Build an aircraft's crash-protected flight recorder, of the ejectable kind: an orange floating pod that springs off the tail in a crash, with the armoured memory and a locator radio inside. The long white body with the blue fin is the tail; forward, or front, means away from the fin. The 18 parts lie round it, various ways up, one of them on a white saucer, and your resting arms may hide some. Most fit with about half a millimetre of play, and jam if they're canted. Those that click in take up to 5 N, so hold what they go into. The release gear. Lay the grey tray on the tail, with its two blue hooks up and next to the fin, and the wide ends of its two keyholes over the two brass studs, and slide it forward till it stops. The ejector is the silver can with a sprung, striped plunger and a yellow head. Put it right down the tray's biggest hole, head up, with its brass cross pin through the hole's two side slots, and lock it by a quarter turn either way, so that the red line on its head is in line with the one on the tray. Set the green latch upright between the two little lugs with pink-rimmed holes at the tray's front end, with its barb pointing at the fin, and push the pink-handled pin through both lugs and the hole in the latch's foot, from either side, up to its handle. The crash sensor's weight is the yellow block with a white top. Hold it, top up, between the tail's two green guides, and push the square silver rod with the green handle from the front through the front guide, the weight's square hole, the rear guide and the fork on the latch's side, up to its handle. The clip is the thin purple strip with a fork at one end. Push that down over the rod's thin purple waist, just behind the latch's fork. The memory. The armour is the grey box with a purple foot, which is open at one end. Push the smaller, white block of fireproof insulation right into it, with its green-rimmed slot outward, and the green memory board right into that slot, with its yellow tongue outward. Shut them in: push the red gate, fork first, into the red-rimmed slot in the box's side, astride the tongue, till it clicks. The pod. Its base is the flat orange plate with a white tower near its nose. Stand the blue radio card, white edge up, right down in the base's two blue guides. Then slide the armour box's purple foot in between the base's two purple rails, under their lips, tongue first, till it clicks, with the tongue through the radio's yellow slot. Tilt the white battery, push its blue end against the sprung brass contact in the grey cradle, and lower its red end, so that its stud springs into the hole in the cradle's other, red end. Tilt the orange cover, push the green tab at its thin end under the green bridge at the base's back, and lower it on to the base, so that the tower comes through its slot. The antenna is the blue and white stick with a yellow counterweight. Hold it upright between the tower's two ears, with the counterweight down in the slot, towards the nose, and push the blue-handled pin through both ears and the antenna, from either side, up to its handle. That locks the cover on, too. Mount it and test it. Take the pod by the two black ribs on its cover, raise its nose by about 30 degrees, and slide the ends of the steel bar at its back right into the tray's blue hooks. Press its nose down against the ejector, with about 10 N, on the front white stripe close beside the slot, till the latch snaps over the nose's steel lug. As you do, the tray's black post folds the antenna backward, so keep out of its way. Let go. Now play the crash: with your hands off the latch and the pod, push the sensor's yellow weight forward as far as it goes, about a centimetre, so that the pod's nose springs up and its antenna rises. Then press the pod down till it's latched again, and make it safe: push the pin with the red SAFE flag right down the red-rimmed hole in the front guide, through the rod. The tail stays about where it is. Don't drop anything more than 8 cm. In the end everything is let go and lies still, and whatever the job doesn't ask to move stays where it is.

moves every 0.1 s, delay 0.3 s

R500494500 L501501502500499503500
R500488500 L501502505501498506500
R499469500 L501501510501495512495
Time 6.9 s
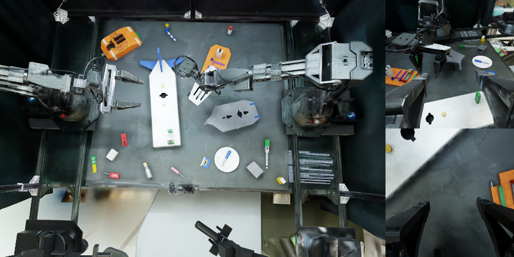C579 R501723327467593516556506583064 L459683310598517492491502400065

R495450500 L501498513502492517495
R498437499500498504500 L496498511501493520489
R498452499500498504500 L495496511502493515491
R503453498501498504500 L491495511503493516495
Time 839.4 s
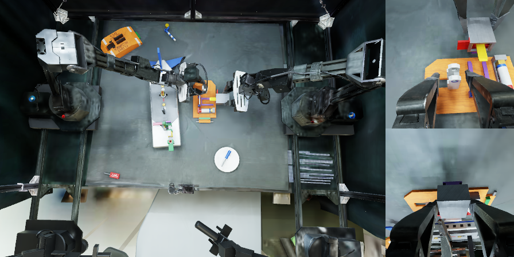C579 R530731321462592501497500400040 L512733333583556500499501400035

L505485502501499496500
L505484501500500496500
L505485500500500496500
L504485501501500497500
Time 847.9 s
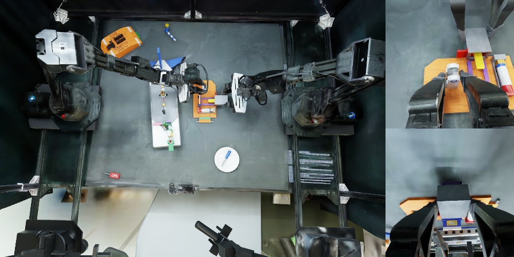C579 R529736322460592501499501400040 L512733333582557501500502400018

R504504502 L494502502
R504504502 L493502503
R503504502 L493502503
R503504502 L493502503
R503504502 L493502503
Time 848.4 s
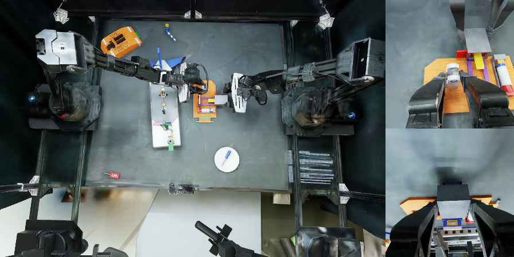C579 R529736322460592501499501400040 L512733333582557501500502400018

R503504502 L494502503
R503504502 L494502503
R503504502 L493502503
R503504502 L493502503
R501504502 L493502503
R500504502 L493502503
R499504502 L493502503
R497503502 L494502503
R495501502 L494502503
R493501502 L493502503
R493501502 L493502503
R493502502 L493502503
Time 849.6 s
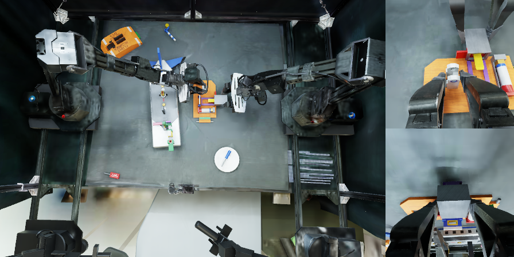C579 R529736322461592501498501400040 L512733333582557501500502400018

R492502503500500499490 L493502503
R490500503500501498490 L494502502
R488498503 L493502503
R490501502500500498490 L494502503
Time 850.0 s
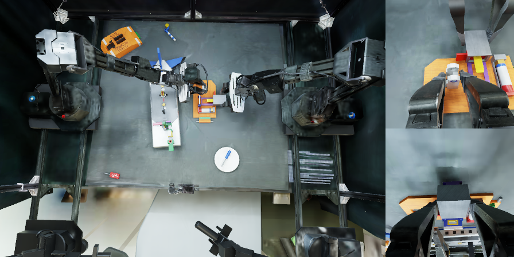C579 R528736322462592501499500400040 L512733333582557501500502400018

R491504502 L494502502
R493504502 L494502503
R494504502 L494502503
R493502502 L494502503
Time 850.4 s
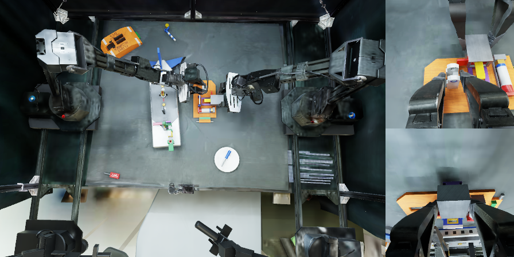C579 R525736322464593501499500400040 L512733333582557501500502400018

R492500503 L494502503
R500500500 L494502503
R500500500 L494502503
L494502502
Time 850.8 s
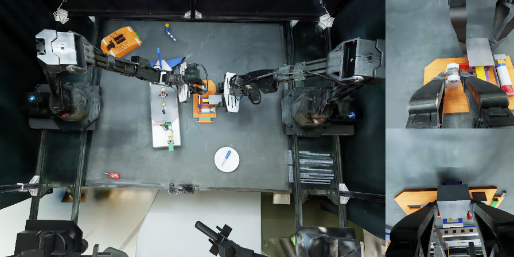C579 R523736322463593501499500400040 L512733333582557501500502400018

L494502503
L494502503
L494502503
L494502503
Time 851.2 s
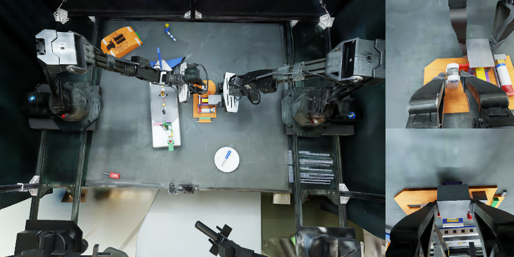C579 R523736322464593501498500400040 L512733333582557501500502400018

L494502503
L494502502
L494502503
L494502503
L494502503
R496500500500500502490 L494502503
R493500500499500503490 L494502503
R492500500499500504490 L494502503
R492500500 L494502503
R491500500 L494502503
R490499500 L494502502
R489499501 L494502503
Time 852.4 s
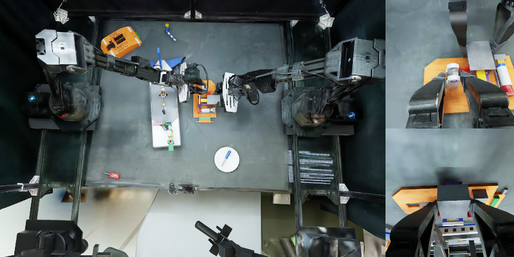C579 R521736322462592500498499400040 L512733333582557501500502400018

R488499501 L494502503
R488499500 L494502503
R490498500501500502490 L494502503
R491497500 L494502503
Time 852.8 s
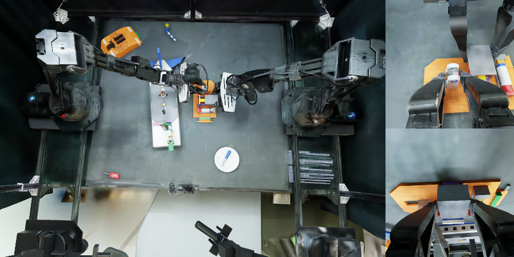C579 R519736322461592500498499400040 L512733333582557501500502400018

R491497501 L494502503
R490496501501500503490 L494502503
R492496501501500503490 L494502502
R493496500500500503490 L494502503
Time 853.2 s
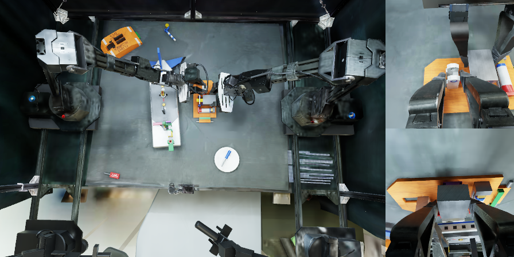C579 R517736322461592500498500400040 L512733333582557501500502400018

R496497501 L494502503
R498499500500500501490 L494502503
R501501501500500500490 L494502503
L494502503
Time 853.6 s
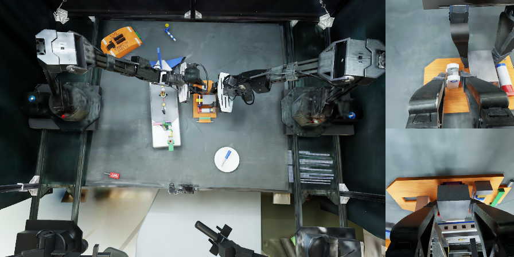C579 R517736322461592500498500400040 L512733333582557501500502400018

L494502503
L494502503
L494502503
L494502502
L494502502
L494502503
L494502503
R498499500 L495501502
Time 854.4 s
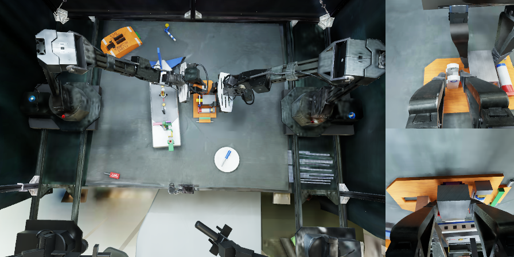C579 R517736322461592500498499400040 L512733333582557501500502400018

R496498500500499502490 L496500500
R496498501 L496500501
R496498501 L495500500
R496498500 L496500501
R496498501 L496500501
R498499500 L495501502
R500500500500500500490 L494502503
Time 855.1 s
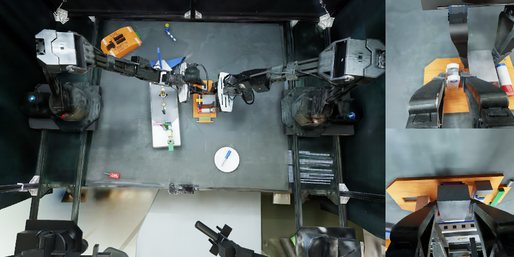C579 R517736322461592499499499400040 L512733333582557501500502400018

L494502503
L494501503
L494501503
L494501503
L494501503
L494501503
L494501503
L494501503
L495501503
R499500500500500500514 L494501503
R500500500500500500512 L495501503
R500500500500500500510 L495501503
L495501503
L494502503
L495501503
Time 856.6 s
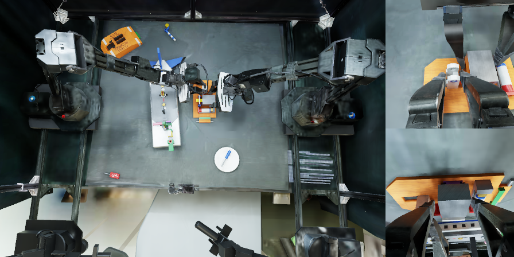C579 R516736322460592500499499400050 L512733333582558501500502400018

R502499499 L494501503
R502496499 L495501503
R505487500 L495501503500499502514
R508478500501499500500 L495501503500499502514
R513471500504493501500 L497498502500500500511
R518469500507486501500 L500491501
R521472500511477501500 L502489500501500497500
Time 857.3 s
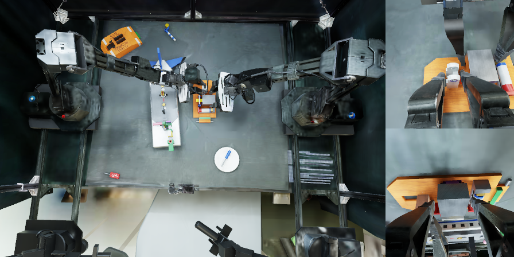C579 R517734322461592499500499400051 L511734333581559501500502400024

R522475499514470501500 L503488500501499497500
R522478498516467501500 L503487499500499496500
R522479498517467501500 L503486498500500496500
R521479498517467501500 L502486498500501497500
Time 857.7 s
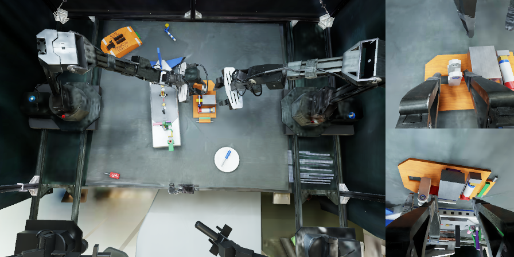C579 R522724322460591500522509403051 L511734334581559502500502400031

R522480497517466500500 L500486498
R522480497517466500500 L497479498
R521480497517466500500 L493473498501500497500
R521481496518467500500 L486459500502499497500
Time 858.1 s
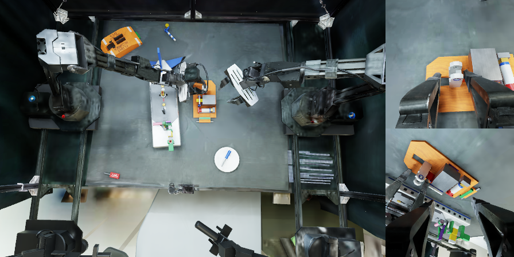C579 R529716320458591501560529425051 L511734334581558502501502400031

R521482496518466500500 L480449502503498497500
R521482495518466500500 L469442510508496500500
R520482494518466500500 L460441517513493504500
R520482493518466499500 L450448527512491510500
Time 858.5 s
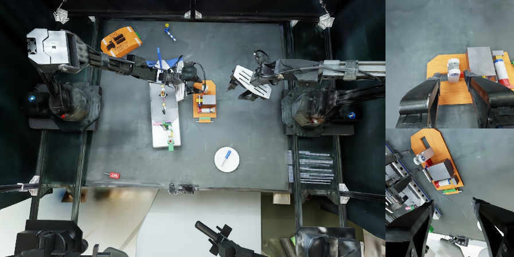C579 R535709319456590502582541459051 L509730333581559502500502400031

R513490494511478499500 L465466517507491506500
R512489494511478499500 L461473523509489508500
R514486494515472499500 L451478533510488513507
R516481492518466500500 L442477542510488517507
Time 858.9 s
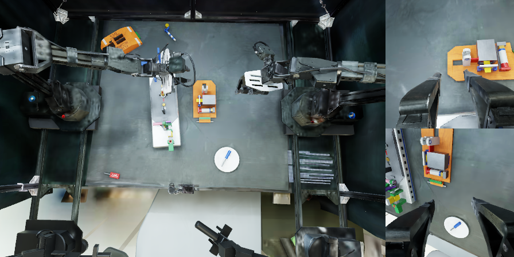C579 R543701318455589503589545511051 L495713340575564515507515401031

R516479492518465500500 L438485546502485518507
R515478492518465500500 L436491547497483518500
R514478491518466501500 L437496545493482516500
R513477490518465501500 L439497543490483513500
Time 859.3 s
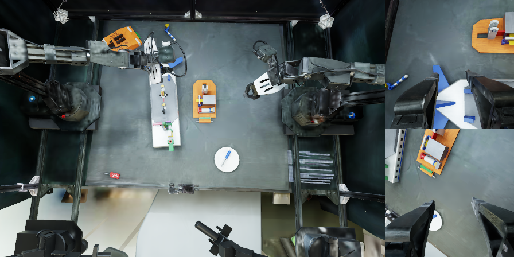C579 R549696316455589503579538549051 L478709351559575531515528405038

R513478490518465501500 L440500541488483510500
R513478490517465501500 L440503540487482508500
R512480490516468501500 L441507538486482505500
R511481490514470501500 L442512537485482504500
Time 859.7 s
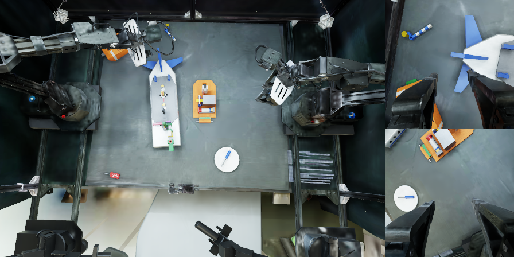C579 R555689313454589503548522585051 L456711367533588533527525407040

R507486492510479501500 L447516534485483501500
R503491495506488501500 L452518531487484499500
R499495497503495500500 L469511522492488498500
R497497498 L483505514495493498500
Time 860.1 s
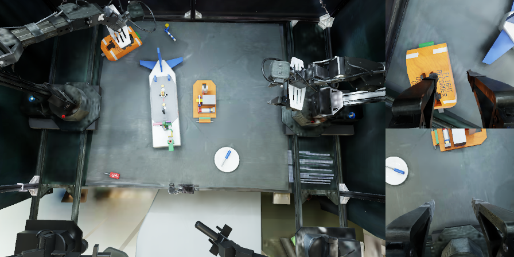C579 R560683310453588501511505599051 L434717381518596522544512411040

R496498499 L496498507499498498500
R496498499 L501494503
R496498499 L501493503
R496498499 L501493503
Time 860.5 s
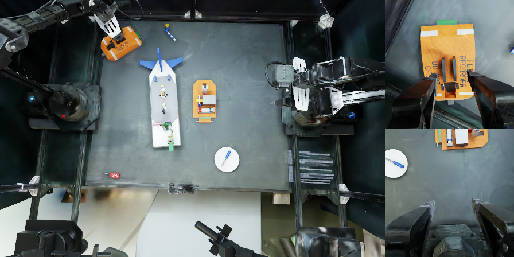C579 R561682309452588501504501600051 L423723388515598512555502416040

R496498499 L501493503
R497499499 L501493503
R498499499 L501493503
L501493503
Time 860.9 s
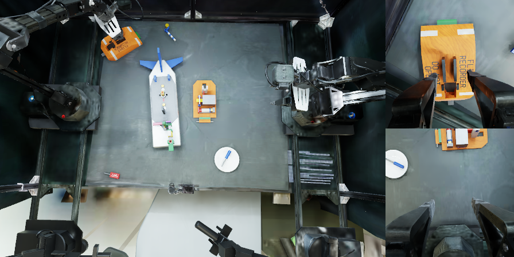C579 R561681309452588501504501600051 L423723388515598512555502416040

L500494502
L500495501
L500496501
L501496501
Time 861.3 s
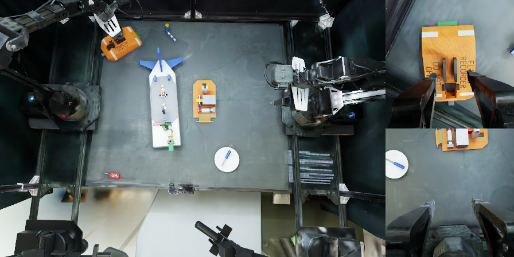C579 R560681309452588501503501600051 L423722389516598512555502417040

L500497501
L501497501
L500497501
L500497501
L500497501
L500497501
L501497500
L500497501
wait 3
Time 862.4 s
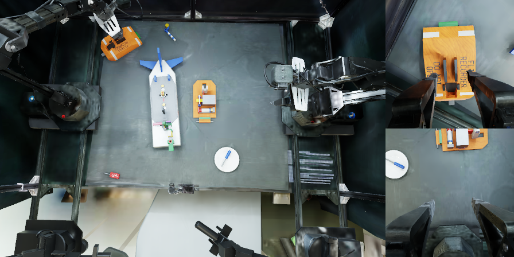C579 R560681309452588501503500600051 L423722389516598513555502417040

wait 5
L501503500
L501506500
L502514500
L502520500
L502523497
L501521496
L501519495
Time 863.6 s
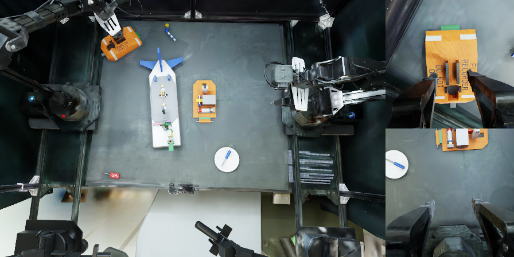C579 R560681309452588501503500600051 L424722390517597515555503417040

L501517494497501501500
L501516494497501501500
L501516494497501501500
L500514493
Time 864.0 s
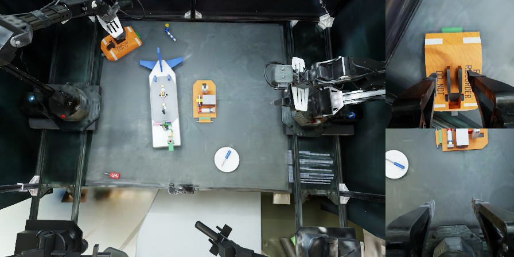C579 R560681309452588501503500600051 L425727391517597515556503417040

L500513493
L500512494
L499511494
L499509493
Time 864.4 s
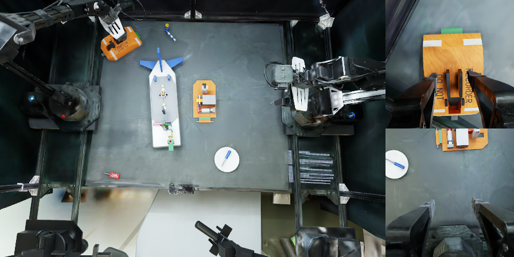C579 R560681309452588501503500600051 L425729391517597515556502417040

L499508493
L499508493
L499507493
L499508493
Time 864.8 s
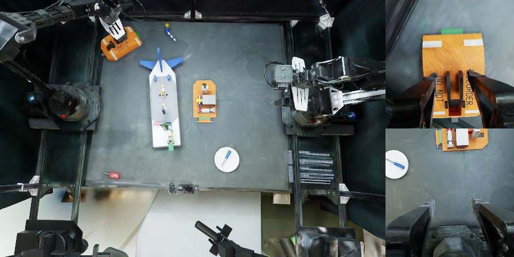C579 R560681309452588501503500600051 L425730392518597514556502417040

L499508493
L499508493
L499508493
L499507493
L500506495
L500504496
L500503497
L500502497
L501502497
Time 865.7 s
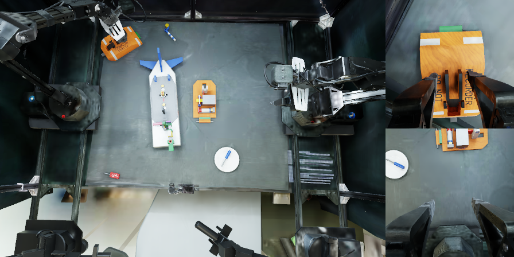C579 R560681309452588501503500600051 L425732391517598513556502417040

L500502497
L500502497
L500502497
L501502497
L501502497
L501502498
L501502498
L501501498
L501501498
L501501498
L501501498
L501501498
L501501498
L500501498
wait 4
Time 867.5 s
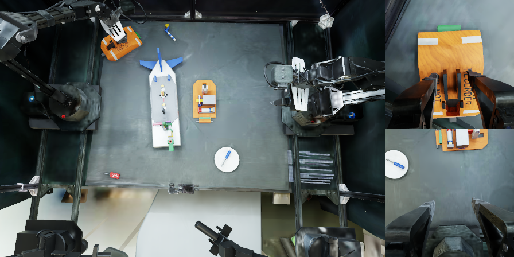C579 R560681309452588501503500600051 L425732390517598513555501417040

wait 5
L499501501499499501500
L498502502
L499501503
L500499504
L500498504
L500498504
